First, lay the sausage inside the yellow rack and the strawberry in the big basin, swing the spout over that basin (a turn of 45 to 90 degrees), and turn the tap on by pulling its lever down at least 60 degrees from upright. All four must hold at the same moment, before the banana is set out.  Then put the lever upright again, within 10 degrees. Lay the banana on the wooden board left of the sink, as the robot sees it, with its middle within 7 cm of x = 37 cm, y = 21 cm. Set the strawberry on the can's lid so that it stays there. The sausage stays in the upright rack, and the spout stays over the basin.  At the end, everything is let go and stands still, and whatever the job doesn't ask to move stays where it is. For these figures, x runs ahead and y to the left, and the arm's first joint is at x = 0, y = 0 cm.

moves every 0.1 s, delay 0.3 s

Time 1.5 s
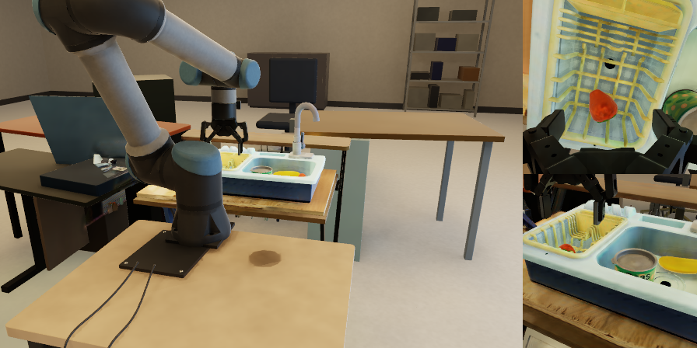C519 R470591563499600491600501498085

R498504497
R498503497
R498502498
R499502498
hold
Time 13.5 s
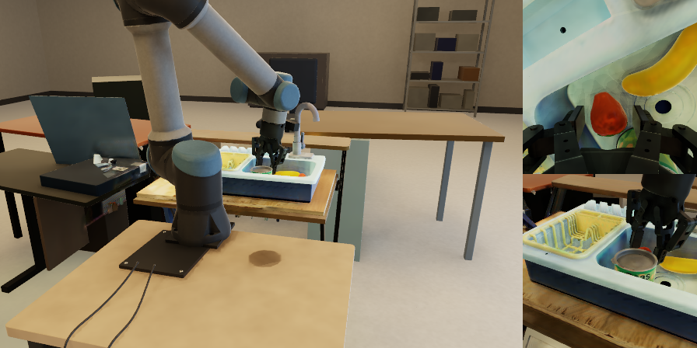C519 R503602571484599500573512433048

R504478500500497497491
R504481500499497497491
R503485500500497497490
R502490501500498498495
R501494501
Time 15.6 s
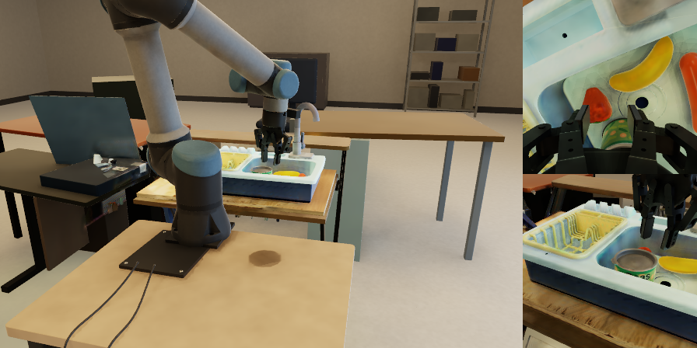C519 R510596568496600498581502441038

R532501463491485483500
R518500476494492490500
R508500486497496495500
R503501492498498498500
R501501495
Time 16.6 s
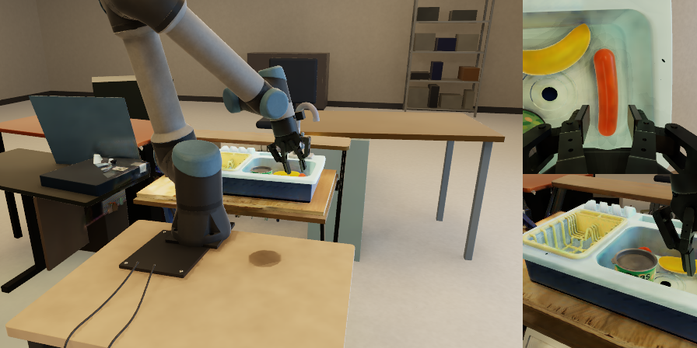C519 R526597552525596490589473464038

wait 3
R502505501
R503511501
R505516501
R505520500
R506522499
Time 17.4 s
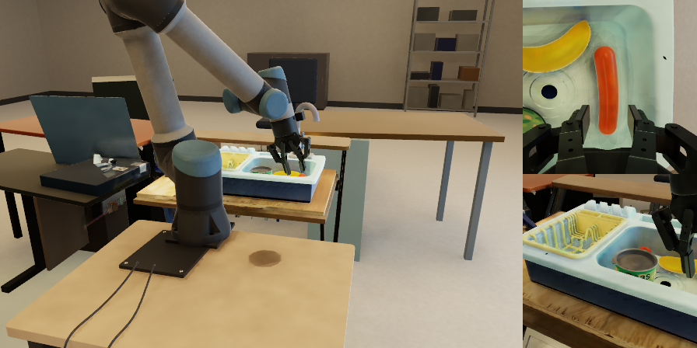C519 R526598552525596490589473464038

R506523498
R505520498
R504516499
R502511499
R501507500
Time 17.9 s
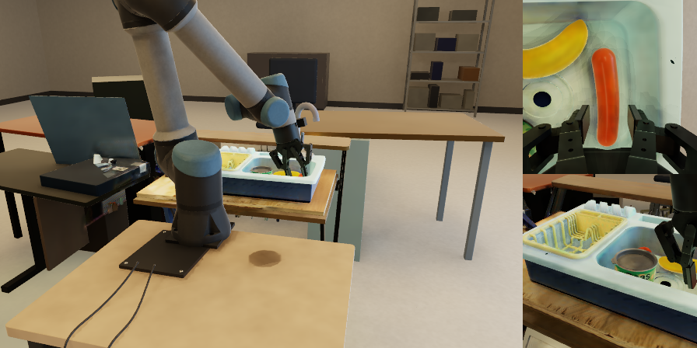C519 R528604552525596490589473464038

R500504500500500500462
R500503500500500500462
R500502500500500500462
hold
R500501500500500500470
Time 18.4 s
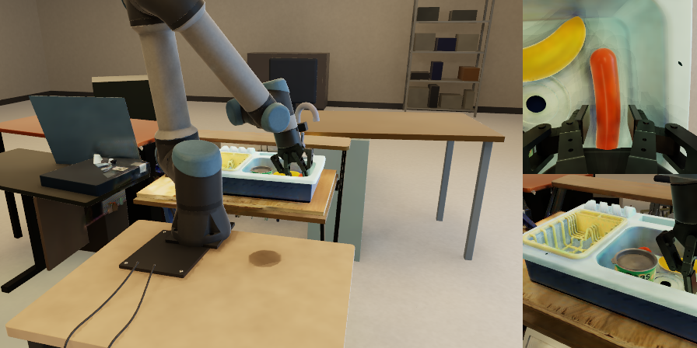C519 R528606551525596490589473464034

R500501500500500500482
R500501500500500500482
R500500500500500501482
hold
hold
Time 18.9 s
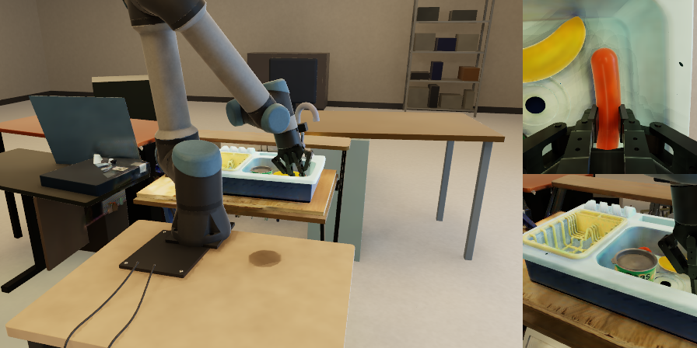C519 R528607552525596490589473464018

hold
hold
R498494500
R496489501
R496487501
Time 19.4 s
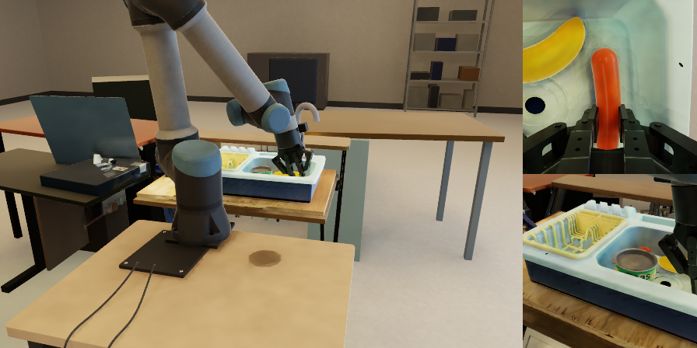C519 R528606552525596490589473464018

R496483502
R496479503
R497481503
R497478503
R497477503501502499490
R498479502
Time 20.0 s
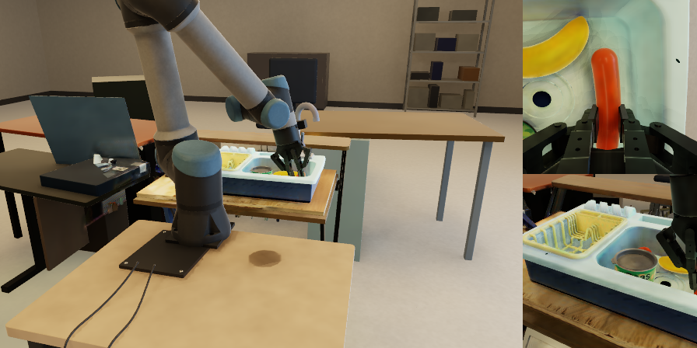C519 R527603552524597490590474464018

R499477502501503499490
R500476502501504500490
R500478502500504500490
R500477501500505500490
R500476501501505500490
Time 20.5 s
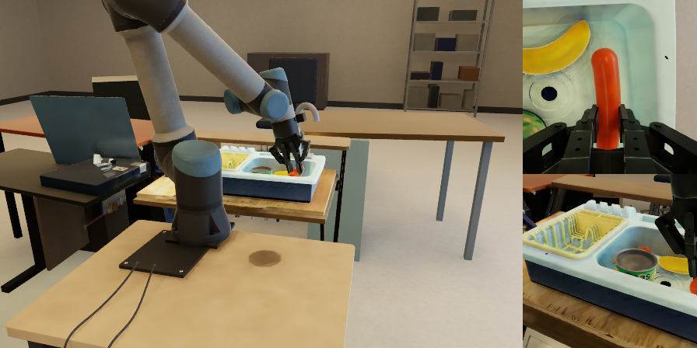C519 R526598552524597490589474462018

R500478501501504500490
R501483501501503500490
R501488501
R501491501
R501494501
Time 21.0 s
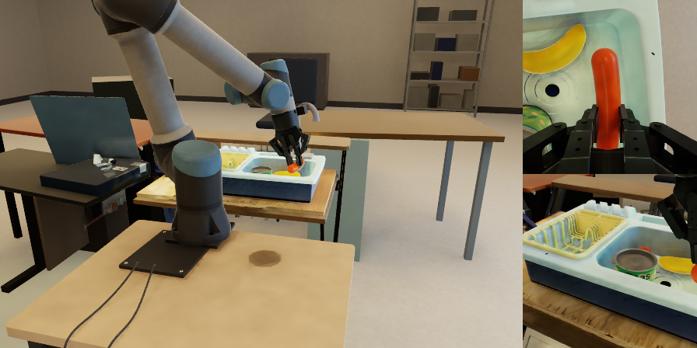C519 R525592552522597489587475458018

R501495501
R501496501
R501497501
R501498501
hold
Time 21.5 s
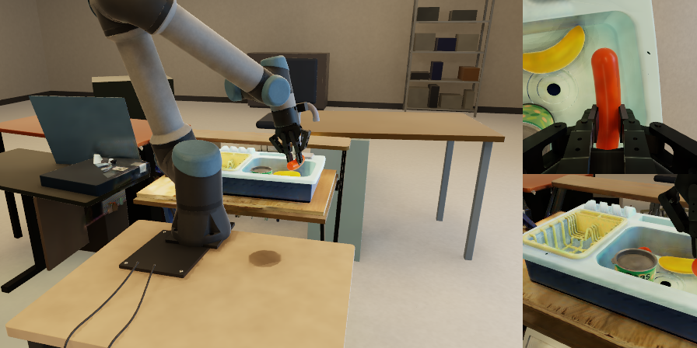C519 R526590552522597489587475457018

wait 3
R498501501
R492501505501502501490
R484500510502505501490
R474499515503508502490
R463498520504512503490
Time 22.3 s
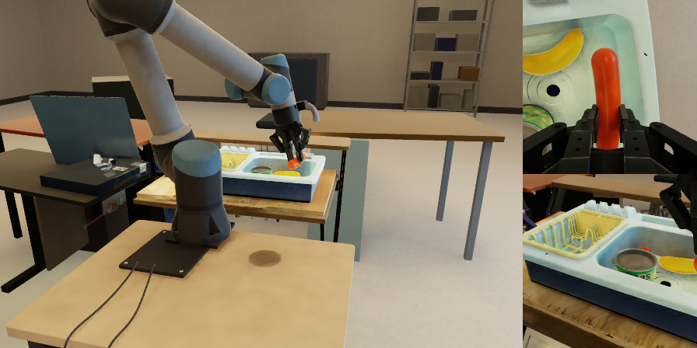C519 R525590553522597489587475456018

R453497524505515504490
R443496526505518505490
R435495526505520506490
R429494524504521506490
R425493521503523506490
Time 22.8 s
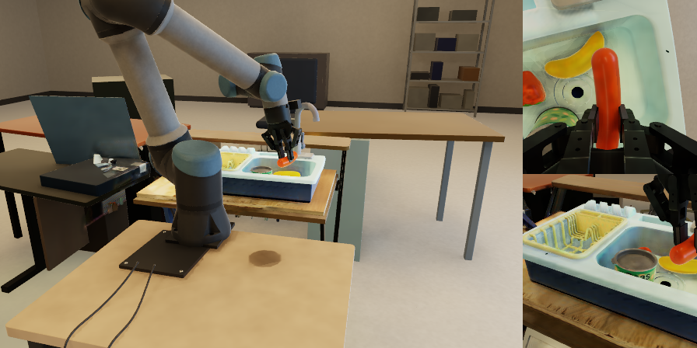C519 R514589559518598491581480445018

R422492516502523506490
R422492511501524506490
R424492506500523505490
R429492502499522505490
R435492499499520504490
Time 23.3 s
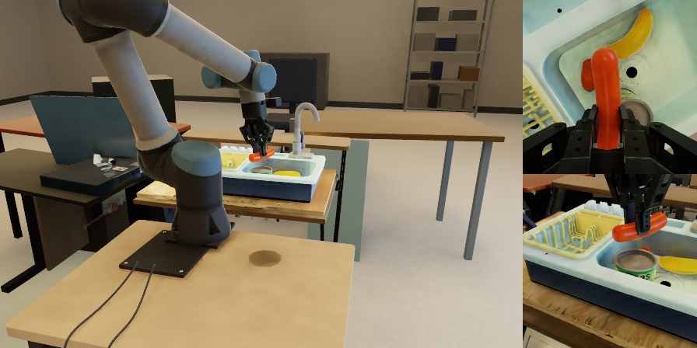C519 R494587565510599491569487428018

R444493496498517503490
R454494495498514502490
R467495495498510502490
R478497497499507501490
R488498498499504501490
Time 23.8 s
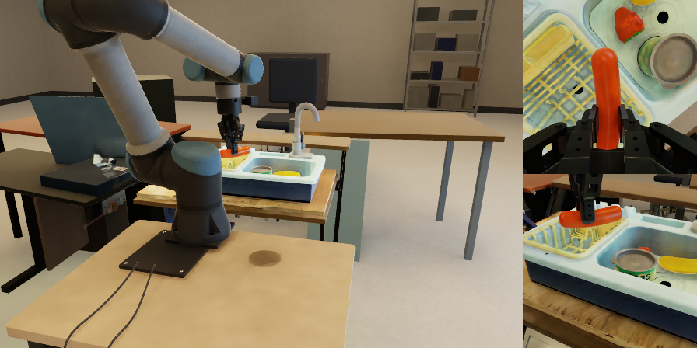C519 R474585565504599489553489416018

R494499499
R497499499
hold
hold
hold
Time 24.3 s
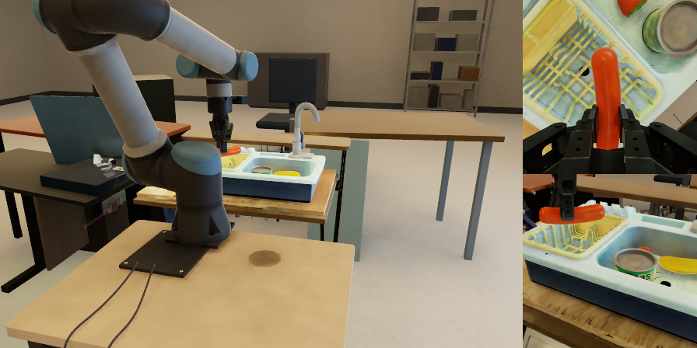C519 R469585564502599487548488413018

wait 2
R499506501501501500490
R498512501
R498513501
R497518500500502500490
R496521500500503500490
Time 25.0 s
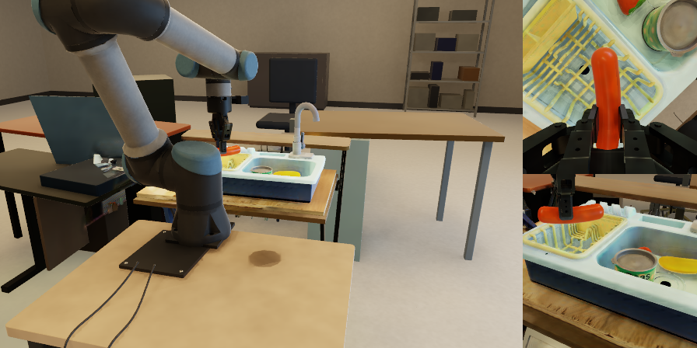C519 R469585564502599488547488413018

R497519499500503500490
R496521499500503500490
R497523499
R497520498
R497522498499502501490
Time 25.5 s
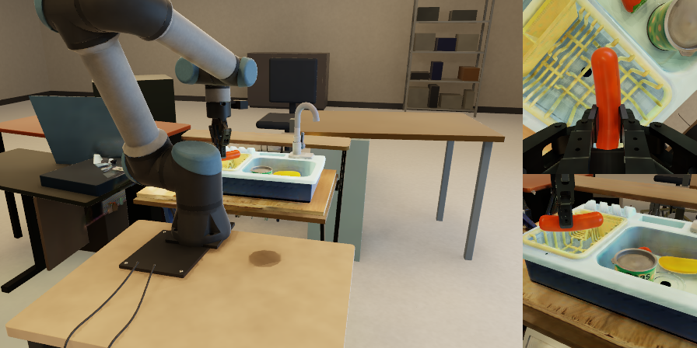C519 R468590565502599489545489411018

R498523497
R498520497
R499521496
R499521496
R500520496
